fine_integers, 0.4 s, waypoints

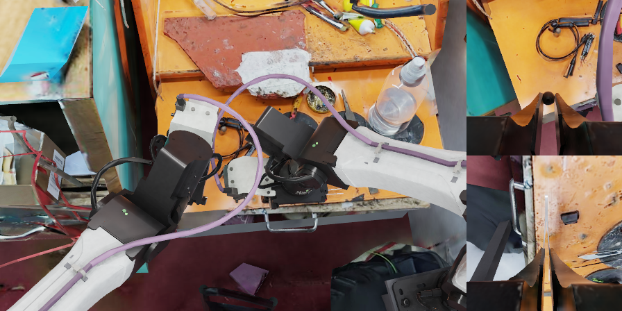R 209 -100 29, 1 20 -98, 99 -11 -1, 5. L 268 69 119, 64 -34 -69, -47 -88 -1, 13. Camera 13 58 969, 29 -6 -96, -21 -98 0
20916,-10031,2895,-22282,-19941,-2111,504,26824,6870,11929,26469,-6711,11310,1299

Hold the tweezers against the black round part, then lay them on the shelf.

21142,-10368,2183,-22546,-19824,-1995,2352,26824,6868,11930,26456,-6687,11321,0
